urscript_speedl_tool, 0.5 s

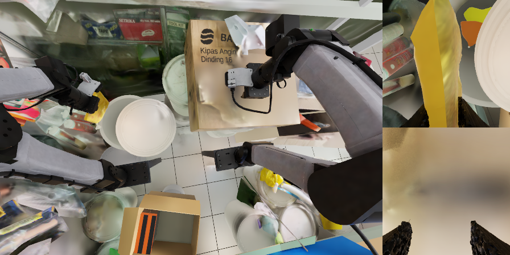R 227 467 219, -4 99 11, -2 -11 99, 52. L -374 612 183, -10 99 3, 96 11 -27, 23. Camera 564, 7 98 16, 100 -7 0

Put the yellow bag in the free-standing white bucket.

speedl(in_tool([0.059, 0.000, -0.003, 0.03, 0.04, 0.06]), a=5) # right
rq_move(92) # right
speedl(in_tool([-0.007, 0.025, 0.159, -0.01, 0.00, 0.01]), a=5) # left
rq_move(255) # left
